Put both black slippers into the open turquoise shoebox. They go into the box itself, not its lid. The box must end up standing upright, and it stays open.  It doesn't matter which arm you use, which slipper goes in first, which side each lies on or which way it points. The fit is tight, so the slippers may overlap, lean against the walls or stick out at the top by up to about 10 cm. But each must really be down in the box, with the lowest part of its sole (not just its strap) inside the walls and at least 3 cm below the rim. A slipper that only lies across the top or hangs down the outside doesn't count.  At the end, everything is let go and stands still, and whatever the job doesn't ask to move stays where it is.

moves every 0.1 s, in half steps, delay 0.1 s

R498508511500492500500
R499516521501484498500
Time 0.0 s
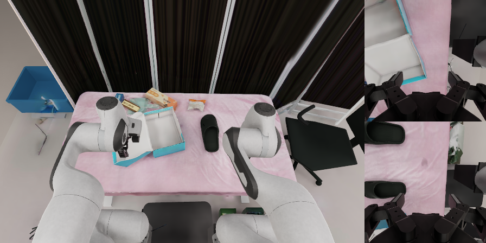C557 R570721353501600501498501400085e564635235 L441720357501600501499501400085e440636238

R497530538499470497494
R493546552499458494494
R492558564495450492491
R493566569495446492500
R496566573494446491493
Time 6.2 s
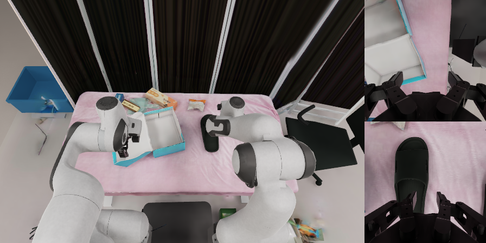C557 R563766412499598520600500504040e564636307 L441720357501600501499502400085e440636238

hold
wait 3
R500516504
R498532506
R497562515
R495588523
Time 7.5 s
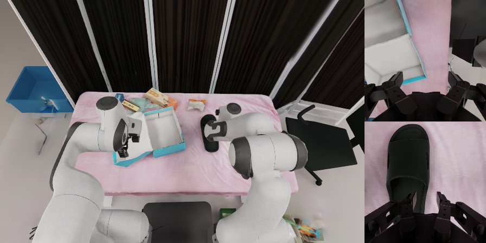C557 R563777411499598518600500504040e563641315 L441720357501600502499502400085e440636238

R498546537
R498534532
R498524529
R499520528
R498518525
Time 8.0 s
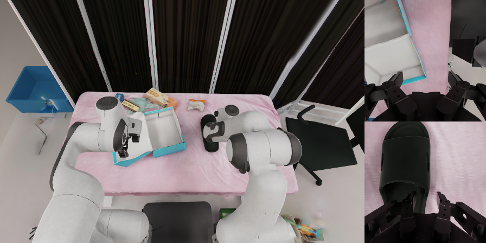C557 R562784413500598518600499504040e563645320 L441720357501600502499502400085e440636238

R498518525
R499518523
R499518523
R499516521502498501460
R500514514500498500460
R499508509500498500461
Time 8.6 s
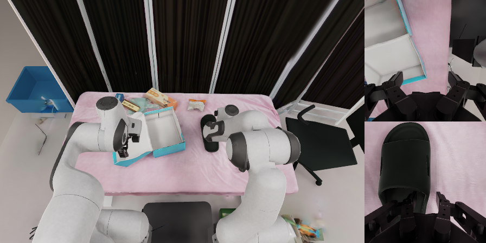C557 R562786415499598519600500504031e563646322 L441720357501600502499502400085e440636238

R501502503500500500476
R500504496500500500490
R499502494500500500491
R499500494500500500491
R499500494
R499500494
R499500494
R499500494
R499500494
R499500494
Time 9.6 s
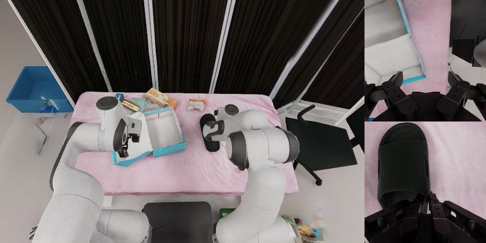C557 R562786417499598520600500505009e563647323 L441720357501600502499502400085e440636238

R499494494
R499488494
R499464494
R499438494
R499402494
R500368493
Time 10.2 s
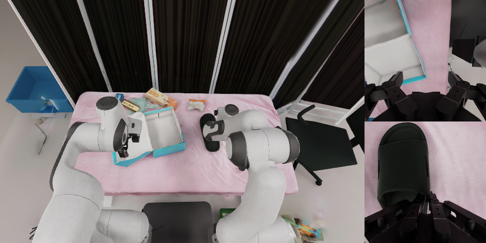C557 R562785417499598520600500505009e563646322 L441720357501600502499502400085e440636238

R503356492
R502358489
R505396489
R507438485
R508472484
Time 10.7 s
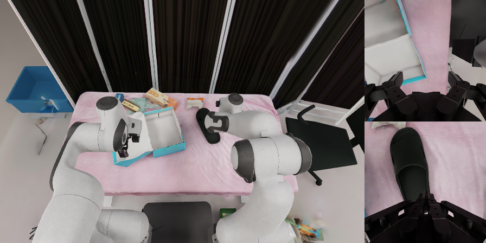C557 R561766418498598521600501505001e564638311 L441720357501600502499502400085e440636238

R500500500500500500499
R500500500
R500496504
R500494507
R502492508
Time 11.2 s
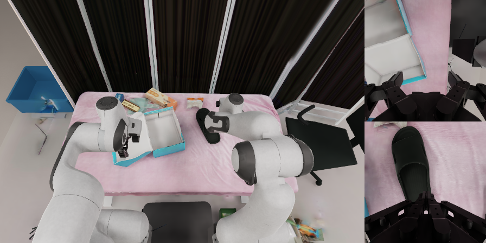C557 R561764416497598520600501505001e564637309 L441720357501600502499502400085e440636238

R502492508
R503492509
R504498519501494498539
R504504531501488498539
R503514552499476497538
R501528569499466497525
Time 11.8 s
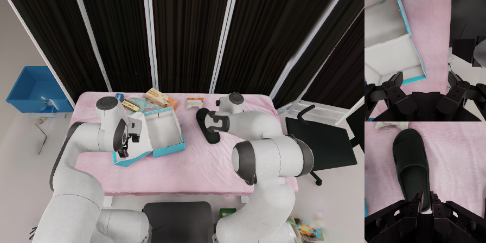C557 R561764418497598521600501509020e564638311 L441720357501600502499502400085e440636238

R499546575497466498514
R498562577496468500500
R496574562496478500500
R495576549494486501500
R494568534497492501500
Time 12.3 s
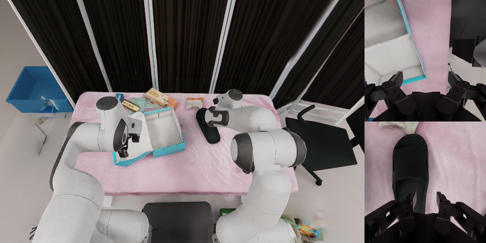C557 R561771428495598520596499527040e566645320 L441720357501600502499502400085e440636238

R494556527
R495542523
R495532518
R496524517
R497520515
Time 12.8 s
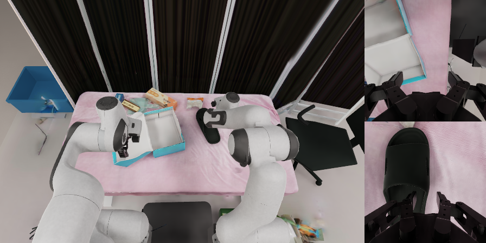C557 R560781431495598519596500529040e566651327 L441720357501600502499502400085e440636238

R497520515
R497522515
R499524516
R499520513
R499514513
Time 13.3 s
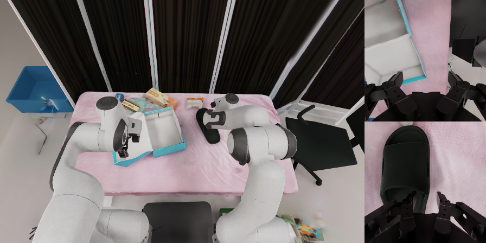C557 R560784432495598519596500529040e566653329 L441720357501600502499502400085e440636238

R500508512
R500504512
R500502512
R498502511
R499504509
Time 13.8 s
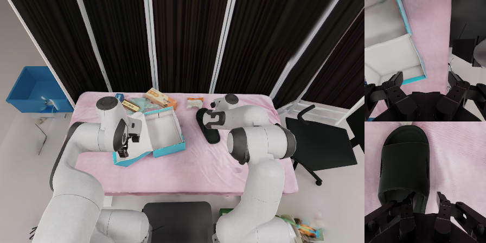C557 R560785433494598519596500529040e566653330 L441720357501600502499502400085e440636238

R500504504
R501504503
hold
hold
hold
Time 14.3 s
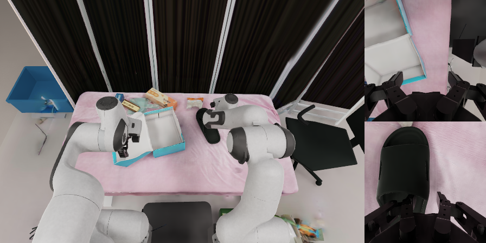C557 R560786434494598520596500530040e566654331 L441720357501600502499502400085e440636238

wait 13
R500502493497500501500
R498506489496502500500
R498506492
R499504494
R498502496
R499502497
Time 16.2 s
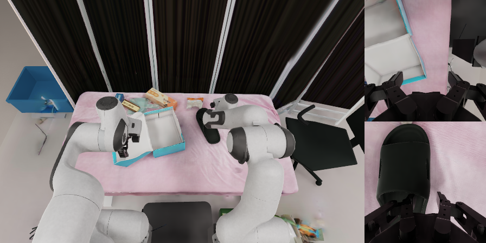C557 R560786433494598518595500530040e566654331 L441720357501600502499502400085e440636238

R499502497500502500460
R499502497500502500460
R499502497500502500461
R499502497500502500476
R499504494498500499490
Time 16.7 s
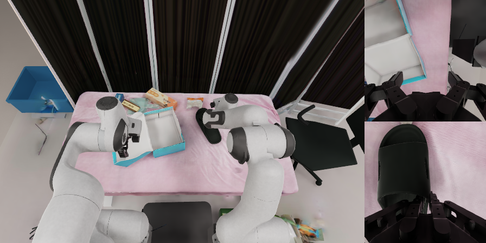C557 R560786433494598518596500529010e566654331 L441720357501600502499502400085e440636238

R499504497500500500490
R499504497500500500490
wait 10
R499496497
R500492496
R502476489
R504460483
R506432480
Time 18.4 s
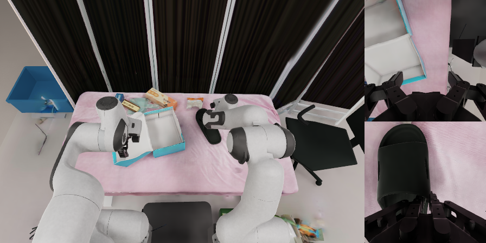C557 R560786432494598518596500529010e566654330 L441720357501600502499502400085e440636238

R506406480
R506382483
R508370484
R507380485
R506396487
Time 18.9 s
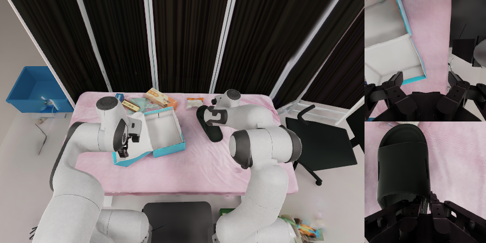C557 R560773431495598518596500530010e566647324 L441720357501600502499502400085e440636238

R505432489
R504460491
R503478492
R502486494
R502484497
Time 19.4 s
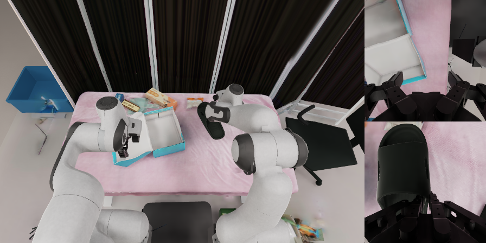C557 R561765430495598519596500529010e566643318 L441720357501600502499502400085e440636238

R503482499
R502482501
R502486501
R499492502
hold
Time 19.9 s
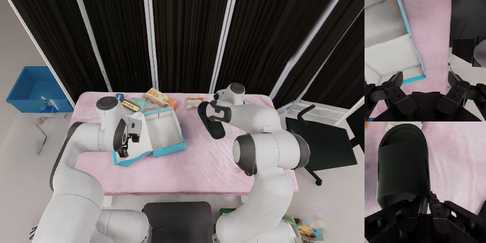C557 R561762429494598518596500529010e567642317 L441720357501600502499502400085e440636238

hold
R499504502
R499504502
R499504502
R499504502
R499504502
R499504502
R499504502
R501504503
R501504503
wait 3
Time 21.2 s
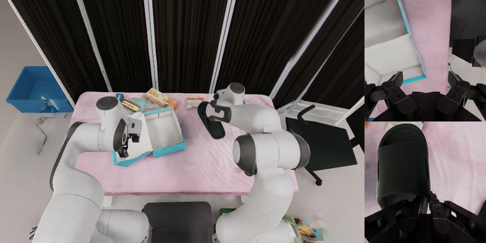C557 R561763429494598518596500529010e567642317 L441720357501600502499502400085e440636238

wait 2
R479490499498500499490
R458480495497500498490
R431470489495500497490
R411460483493500496490
R405452477492500495490
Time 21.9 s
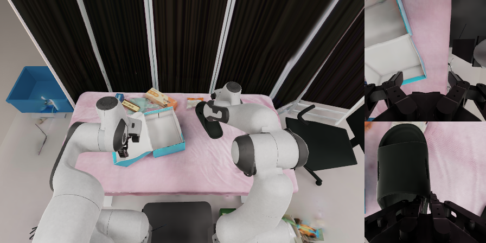C557 R556762429495599517596500529010e565642317 L441720357501600502499502400085e440636238

R406446473492500495490
R411444472492500495490
R416446472492500495490
R441458477493500496490
R440462478492500495490
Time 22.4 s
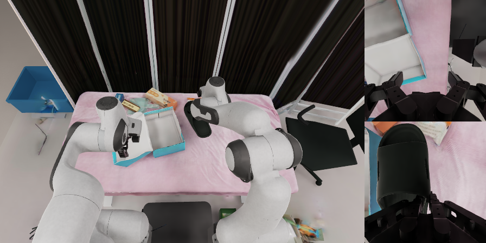C557 R538754426498599512596498529010e560640314 L441720357501600502499502400085e440636238

R436462478490502494490
R425458476487502494490
R436464481491500496490
R431464482488500492490
R429468481485500490490
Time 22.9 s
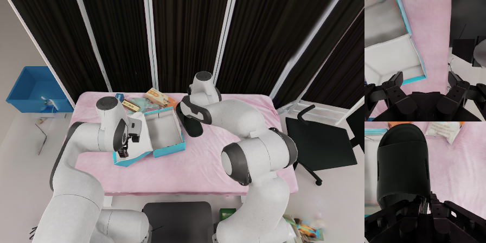C557 R525748422501600506596497528010e556640313 L441720357501600502499502400085e440636238

R420468480481500488490
R431476489484500492490
R426480493482500491490
R424482492480500490490
R414480490477500488490
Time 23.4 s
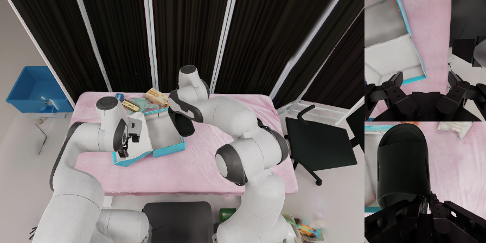C557 R513742418507600496596494527010e552642315 L441720357501600502499502400085e440636238

R428484494482500491490
R422482495482500491490
R419482493480500490490
R411478490479500489490
R399488490480498490490
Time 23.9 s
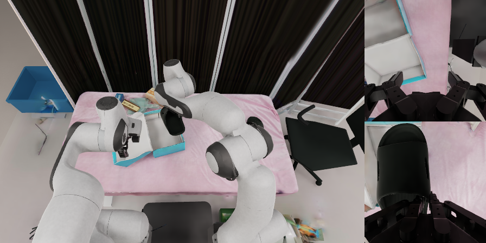C557 R502739416513598486596491527010e546648321 L441720357501600502499502400085e440636238

R392500490484498492490
R416508494489498495490
R433534497494496498490
R449556498
R464574496
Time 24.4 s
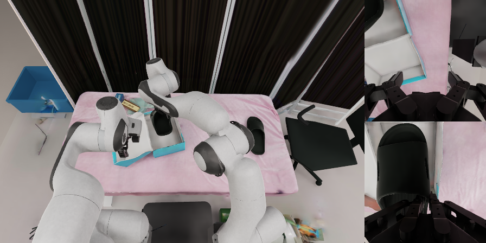C557 R485740413519596478596488527010e537659328 L441720357501600502499502400085e440636238

R471588498
R475572498
R479576496503496502490
R480578494508496503490
R483556489508496503490
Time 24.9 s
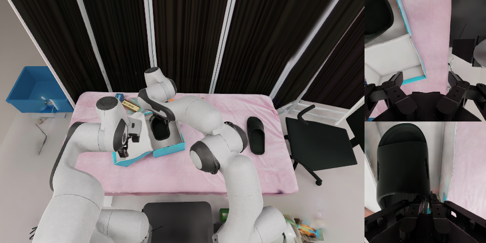C557 R483754414519595477596488527010e534665332 L441720357501600502499502400085e440636238

R487556487511496505490
R490552486514496504490
R491542487514496504490
R497536482512496503490
R500528481512496503490
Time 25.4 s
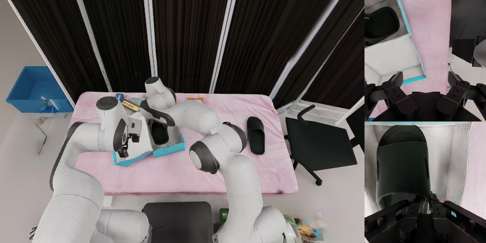C557 R480768416516598485596488526010e534666332 L441720357501600502499502400085e440636238

R502520482512498503490
R504514483511498502490
R505508484509498501490
R506506487509498501490
R506506487508498503490
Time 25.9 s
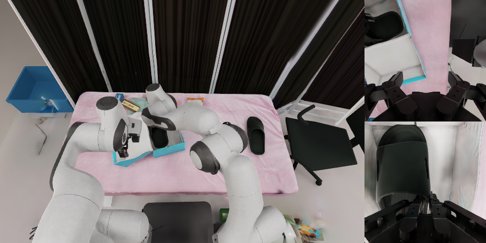C557 R479774415514599491596488525010e534665331 L441720357501600502499502400085e440636238

R506506487508498503490
R508506488509496501490
R508502488507496500490
R508496488504498500518
R505492489503498499518
